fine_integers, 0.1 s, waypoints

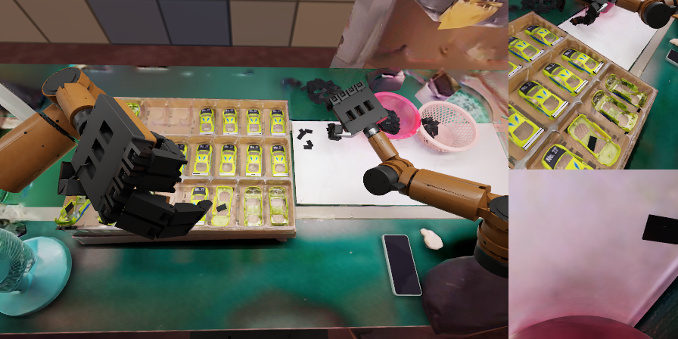R 726 -295 29, 25 -6 -97, -95 19 -26, 63, tips -96 -73 150, -113 -136 153, -89 -155 152, -37 -90 43, -19 -109 34. L 305 167 357, 1 -49 -87, -26 -84 47, 67, tips -95 70 152, -115 139 154, -91 159 152, -37 90 43, -19 109 34. Camera 180 44 776, 41 -4 -91, -3 -100 3
72632,-29507,2875,-18813,22975,-3126,6319,-9592,-7250,15032,-11267,-13595,15304,-8863,-15501,15151,-3691,-9016,4325,-1923,-10933,3436,30509,16705,35652,26081,-3426,995,6702,-9544,7024,15238,-11454,13948,15397,-9111,15922,15165,-3689,9049,4273,-1871,10933,3431

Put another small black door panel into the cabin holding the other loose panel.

72630,-29427,2581,-19001,22820,-3131,6281,-9557,-7205,15070,-11250,-13574,15302,-8889,-15532,15146,-3758,-9072,4237,-1925,-10950,3464,30476,16778,35624,26083,-3416,984,6623,-9460,7072,15190,-11519,14026,15394,-9130,15947,15167,-3731,9082,4213,-1874,10942,3442
